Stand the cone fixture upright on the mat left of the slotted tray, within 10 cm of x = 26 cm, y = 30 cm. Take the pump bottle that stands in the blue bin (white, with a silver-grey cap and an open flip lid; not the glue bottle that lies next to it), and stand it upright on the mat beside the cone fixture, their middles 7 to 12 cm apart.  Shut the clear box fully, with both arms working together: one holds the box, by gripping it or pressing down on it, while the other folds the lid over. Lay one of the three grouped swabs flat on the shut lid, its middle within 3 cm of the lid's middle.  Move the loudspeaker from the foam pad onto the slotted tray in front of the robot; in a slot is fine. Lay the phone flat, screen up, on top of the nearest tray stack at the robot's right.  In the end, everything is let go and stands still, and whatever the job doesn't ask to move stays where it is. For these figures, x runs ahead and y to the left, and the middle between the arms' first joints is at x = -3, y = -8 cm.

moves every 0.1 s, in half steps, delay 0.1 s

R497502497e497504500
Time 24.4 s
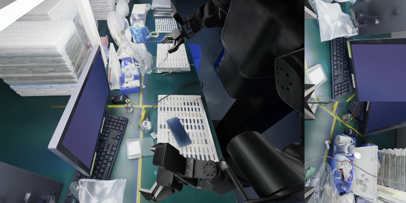C553 R515620436423559477473503596107e639586431 L493621274422559521524497597106e611608274

R488510489494500500500e489514498
R474520475487498502500e477530495
R459530462482496505500e464544494
R446536441476492505500e450554492
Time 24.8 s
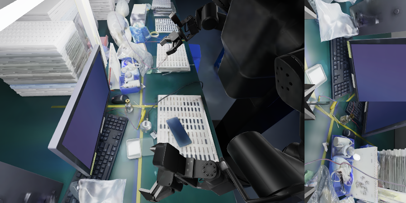C553 R511622433422557473473508596107e635590431 L493621274422559521524497597106e611608274

R433540419473488505500e436564490
R420540395470484505500e422568487
R412538369470478505500e407568485
R409530345473472505500e395566484
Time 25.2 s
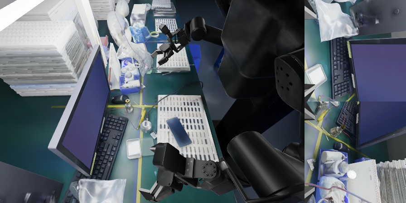C553 R498631416424548456464525590107e622602429 L493621274422559521524497597106e611608274

R411520322475466504500e385560483
R418510303480460504500e375552482
R430504293487456505500e369540479
R446500288495452506500e365528478
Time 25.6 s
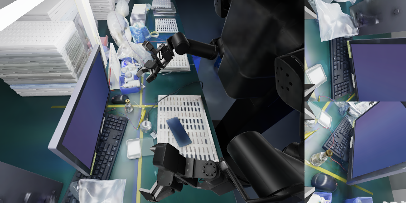C553 R481636380437539433444536574107e599613425 L493621274422559521524497597106e611608274

R464500295502450507500e365514478
R480502310510448510500e366502479
R494510333519450509500e371490481
R501518358524454512500e378480482
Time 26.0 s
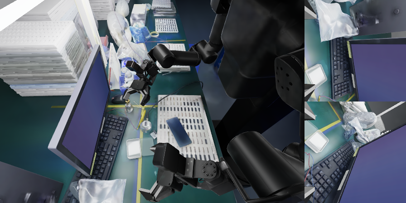C553 R475638341462539416420532551107e573616421 L493621274422559521524497597106e611608274

R503530388530458514500e388472483
R501538419533462514500e399468485
R498542446534468513500e409464486
R490540469533474514500e420464489
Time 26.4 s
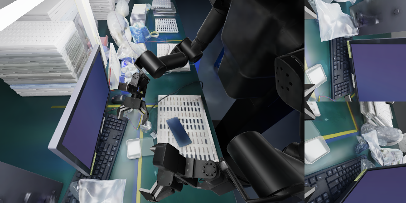C553 R476645320481554418406515532107e552611417 L493621274422559521524497597106e611608274

R485538486532478513500e435466491
R483532501526484510500e449470493
R485524505519488509500e463476496
R490514505512492505500e480486498
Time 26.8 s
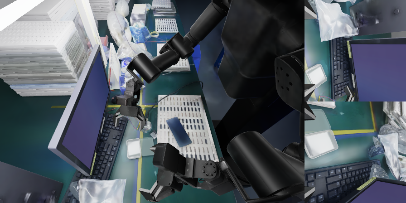C553 R473652317487568428402502520107e540605416 L493621274422559521524497597106e611608274

R496506502506498503500e491494497
hold
hold
hold
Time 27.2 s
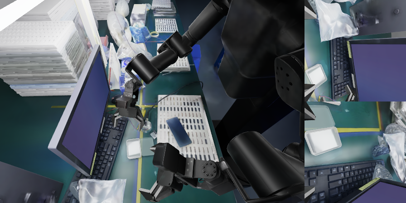C553 R472653318487571431402500519107e538603415 L493621274422559521524497597106e611608274

hold
L500504503496506504460
L500508506492514509460
L506520508486522509460
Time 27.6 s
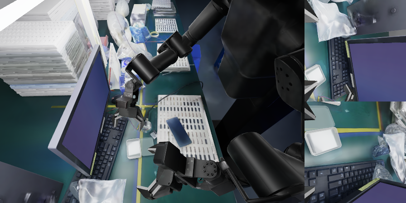C553 R472653318487571431402500519107e538603415 L492620275421556523527500596089e613607273

L506526508483526512460
L507530510482528513471
L509530511482526513483
L509528511482528513495
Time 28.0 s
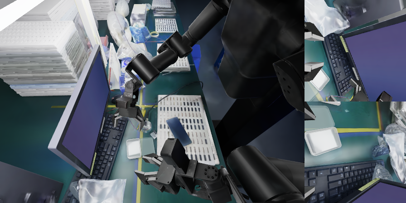C553 R472653318487571431402500519107e538603415 L492623277419550531543515589040e620600268

L506528511482528513500
L506528508481528512500
L506528511482528513500
L505526510481528515500
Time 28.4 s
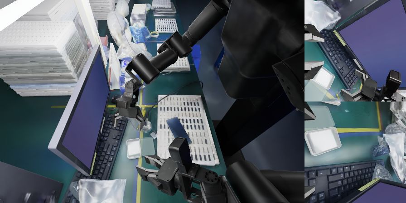C553 R472653318487571431402500519107e538603415 L493627279421546540557533575037e622596264

L506528508482526513500
L505524510482528513500
L503524508481528515500
L502522507482528516500
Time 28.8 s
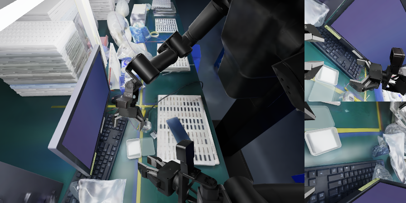C553 R472653318487571431402500519107e538603415 L494631281425543550566549557037e619594259

L502522507484526515500
L500522508482526516500
L500520508481528518500
L500520508481528515500
